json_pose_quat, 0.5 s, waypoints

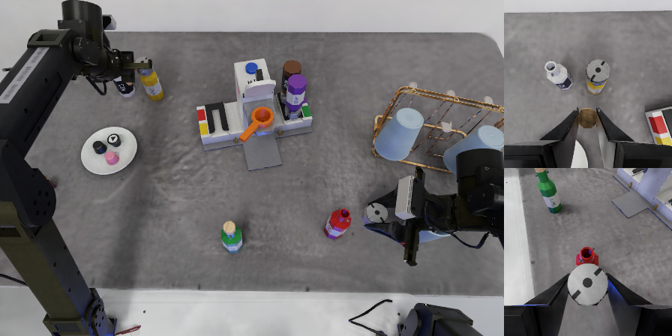R 203 -219 140, 20 66 -73, 95 -32 -2, 39. L 529 305 166, 57 1 -82, 2 -100 0, 21. Camera -1 -3 726, 46 2 -89, 2 -100 -1
{"right": {"position": [0.203, -0.219, 0.140], "rotation": [0.224, -0.758, -0.538, -0.293], "gripper": 0.039}, "left": {"position": [0.529, 0.305, 0.166], "rotation": [0.001, -0.954, -0.008, -0.300], "gripper": 0.021}}

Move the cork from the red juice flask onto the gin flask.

{"right": {"gripper": 0.000}, "left": {"position": [0.572, 0.370, 0.166], "rotation": [0.016, -0.943, -0.059, -0.326], "gripper": 0.000}}
